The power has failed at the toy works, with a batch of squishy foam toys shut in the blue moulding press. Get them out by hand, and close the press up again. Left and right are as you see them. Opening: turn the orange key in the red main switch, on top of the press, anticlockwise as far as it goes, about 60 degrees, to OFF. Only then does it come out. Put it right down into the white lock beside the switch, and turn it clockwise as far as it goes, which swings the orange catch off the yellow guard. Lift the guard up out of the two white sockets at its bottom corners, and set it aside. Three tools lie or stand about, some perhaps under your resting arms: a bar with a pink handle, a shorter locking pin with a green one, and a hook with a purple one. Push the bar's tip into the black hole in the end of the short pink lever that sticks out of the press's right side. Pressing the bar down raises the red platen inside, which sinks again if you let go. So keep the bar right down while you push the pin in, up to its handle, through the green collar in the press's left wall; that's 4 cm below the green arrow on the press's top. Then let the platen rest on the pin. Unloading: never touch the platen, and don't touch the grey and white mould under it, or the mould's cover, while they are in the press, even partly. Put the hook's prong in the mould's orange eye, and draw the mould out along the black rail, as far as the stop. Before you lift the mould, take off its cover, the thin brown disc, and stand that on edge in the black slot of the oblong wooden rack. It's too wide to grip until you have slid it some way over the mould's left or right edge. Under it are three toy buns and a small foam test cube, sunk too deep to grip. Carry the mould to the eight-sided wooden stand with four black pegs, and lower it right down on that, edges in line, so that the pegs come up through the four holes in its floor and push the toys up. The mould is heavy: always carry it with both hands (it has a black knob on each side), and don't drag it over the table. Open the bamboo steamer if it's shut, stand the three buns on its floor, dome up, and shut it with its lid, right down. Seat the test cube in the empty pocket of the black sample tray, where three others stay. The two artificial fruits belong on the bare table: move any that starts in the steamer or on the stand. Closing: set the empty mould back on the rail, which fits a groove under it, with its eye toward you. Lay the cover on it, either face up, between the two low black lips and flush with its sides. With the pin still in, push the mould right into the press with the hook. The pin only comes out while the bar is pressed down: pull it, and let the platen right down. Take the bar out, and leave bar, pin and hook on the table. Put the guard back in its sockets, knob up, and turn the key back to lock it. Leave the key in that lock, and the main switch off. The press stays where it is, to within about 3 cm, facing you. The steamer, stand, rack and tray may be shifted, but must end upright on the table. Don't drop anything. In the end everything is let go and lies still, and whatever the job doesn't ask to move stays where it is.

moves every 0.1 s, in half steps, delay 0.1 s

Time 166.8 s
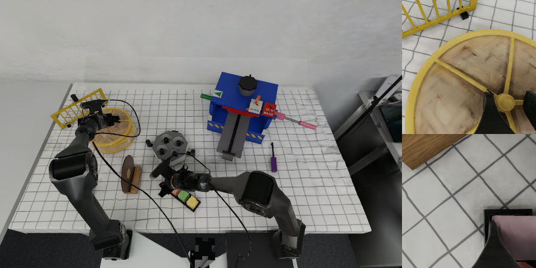C557 R472722332458585531561500580045 L396700393483576563596498528034

R514434490 L619454427487536500500
R533404506502516501500 L654502429482548500500
R548386525501532503500 L667538431480552499500
R564402551503552504500 L656572435481550497500
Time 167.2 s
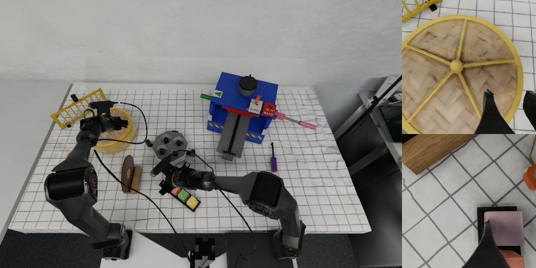C557 R475711333460585534565500576046 L416696383497581559600500505034

R571418571504564505500 L644590440483546498500
R578448588506572505500 L617584453488536498500
R580472593506576505500 L595572464494530499500
R578502593506576505500 L555546481496516498500
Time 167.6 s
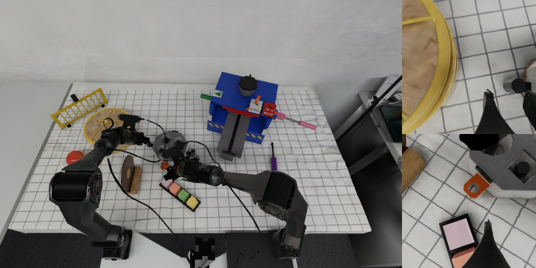C557 R486703344474583549588499547046 L437709375511586550598499481034

R576524592506576505500 L527524492498508499500
R568540578505566503500 L510510498
R560544567504556500500 L504506497
R537522542504534500500 L504504497
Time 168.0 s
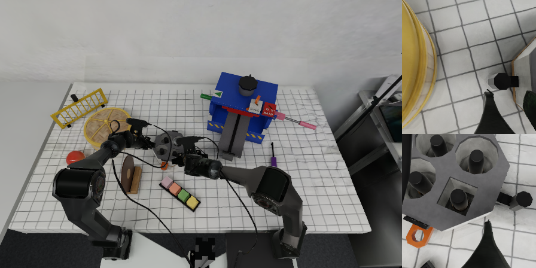C557 R497710358494581558600501509046 L440711374513586549597498478034

R520504522503518499500 L504504497
R509492509503508499500 L504504497
R505490507 L504504497
R506492505
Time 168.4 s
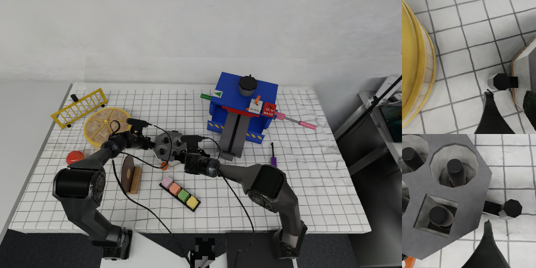C557 R498711359496581559600502505046 L441712374513586549598498478034

R506492505
R506494505
R505496503
hold
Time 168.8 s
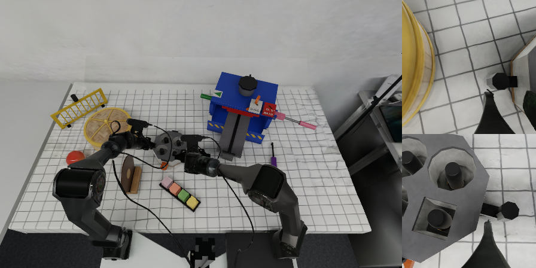C557 R498710360497580559600501504046 L441712374513586549598498478034

hold
hold
hold
R500512509500500500487 L501520512
R500526518500500500487 L503540524
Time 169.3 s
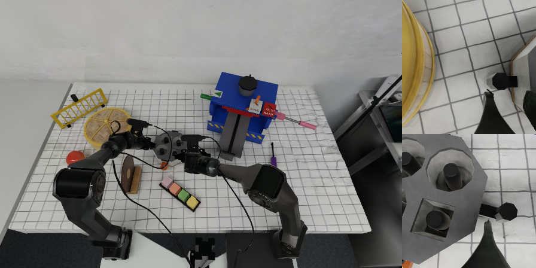C557 R499710360498580560600500503040 L441713374513586549598498478034

R499536524500500500493 L506552532
R496542525 L509552539
R493540526 L506528532
R491540527 L504506522505500498500
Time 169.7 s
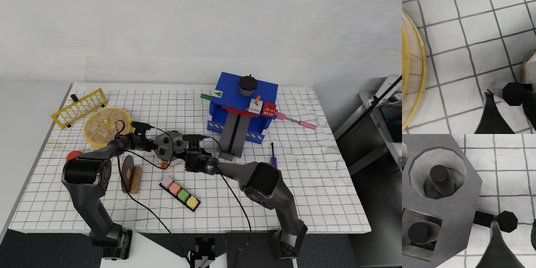C557 R500716364500580560600499502034 L442723377513587548598498478034

R493528519 L502494514
R493516510 L501494512
R492506503 L502494510
R491502500 L502494510
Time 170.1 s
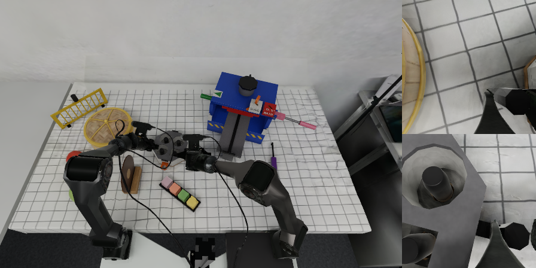C557 R500719366500580560600499502034 L442723378514586548597498477034

R491502500 L502494510
R491502500 L501496507
R494502499 L500496504
R496502500 L501496503
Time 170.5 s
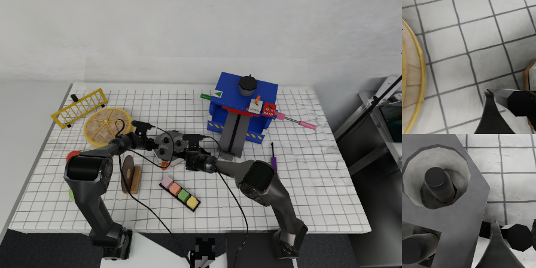C557 R500719366499580560600500503034 L442723379514586549597498477034

L501496503
L501496503
L501496503
L501496503
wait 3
R500500500500500500467 L501498503502500501466
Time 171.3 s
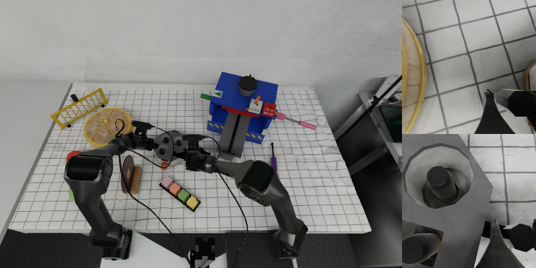C557 R499720366498580560600500503027 L442722379514586549597497478027

R500500500500500500467 L502498501502500501466
R503500499500502500480 L497502496499500502481
R503500499500502500480 L497502496500500500481
R503500499500502500480 L497502496500500500481
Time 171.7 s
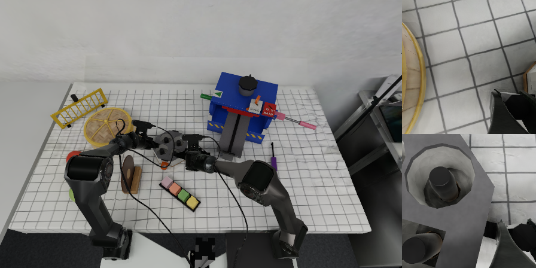C557 R499720366498580560600500503021 L442722380514586550597498478020

L497502496
L497502496
R500472500 L496474498
R499444502501500503490 L497446501502500501490
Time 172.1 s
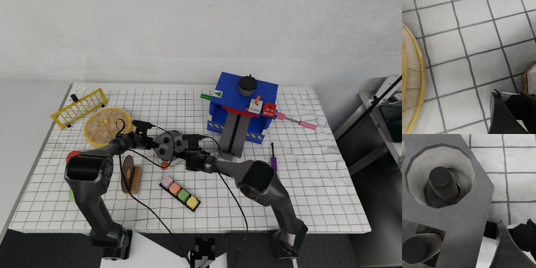C557 R499720366498580560600500503021 L442722380514586550597498477020

R500422500 L498426499
R501406503 L501408503
R504386502 L501390503
R505372503 L502378501
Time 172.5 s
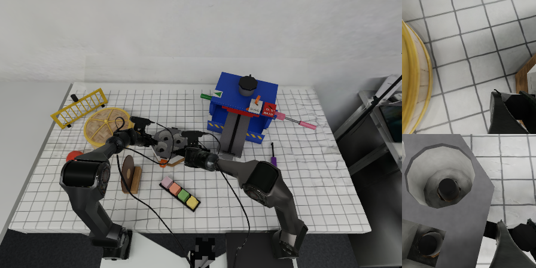C557 R499709366498581559600501503021 L442712379513586549597498478020

R538388500 L538390502
R573410498504502502490 L572410499503502499490
R606444496 L604444500
R620468495503504499490 L616466502503502499490
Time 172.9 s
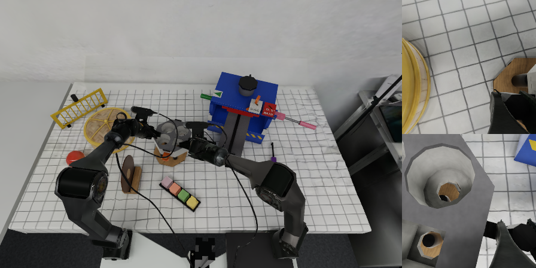C557 R508696365499581559600500502021 L452698379514586549597497476020

R623482499 L622478505503502499490
R623488501 L622482507503502499490
R625486502504502500490 L622482507503502499490
R625484502 L622478507505502498490
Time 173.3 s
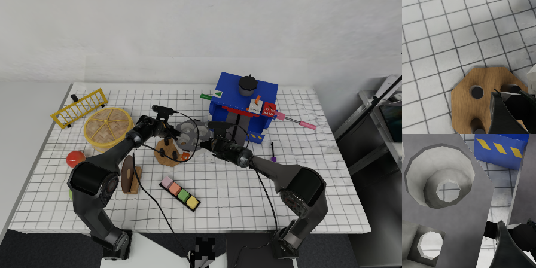C557 R529696364501581558600500499021 L473698380516586548596497474020

R623484503506502501490 L621476507505502498490
R623484503 L621476507
R622484500 L619476506504502500490
R622484500505502503490 L620476504504502500490
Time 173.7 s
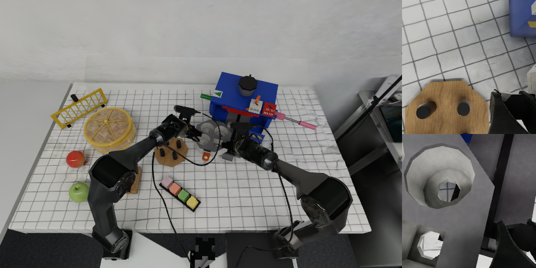C557 R550696364502581558600499497021 L495699380517586548596497472020

R608488513505502503490 L606478517
R596490528505502503490 L593482530504502500490
R565496543508500502490 L562488546
R539500554508498502490 L537492555
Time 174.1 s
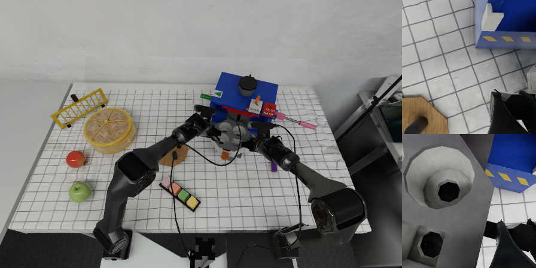C557 R568696366504582558600499495021 L513700383518586548595496471020

R514498543507498504490 L512490542
R498490530507496504490 L498484526
R493482519507496504490 L493478514
R492480516508496502490 L492474511506500501490
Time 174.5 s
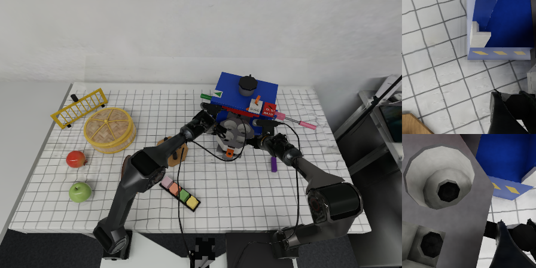C557 R570699369504582557600500494021 L515702387518587547595497470020

R493480517508496502490 L494474512507500499490
R494480515508496502490 L494476511507500499490
R494482512508496502490 L495480509
R494486511508498502490 L496482507
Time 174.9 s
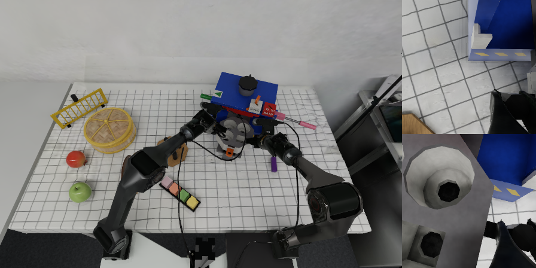C557 R570698370503581558600500495021 L515701387517586548596497471020

R495488509506498501490 L497486505
R497490505 L500488504
R498492504 L501492503
R499494502 L502496501
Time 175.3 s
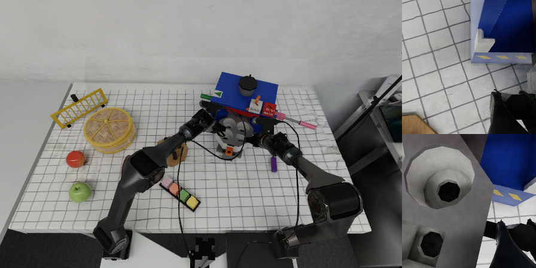C557 R569697371502580559600501496021 L514700388517586549596498471020

R500496500 L502496501
hold
hold
hold
hold
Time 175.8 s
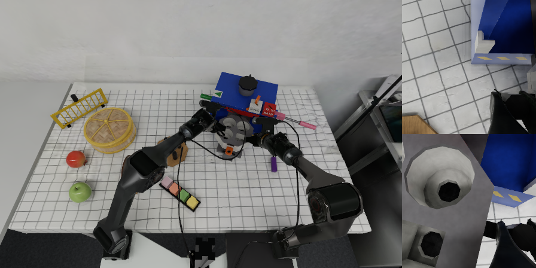C557 R569697371502580560600501496021 L514699388517585549596498471020

hold
hold
R502508496 L502508496
R502516496 L503516495
R501526494497502501490 L501528494497500501490
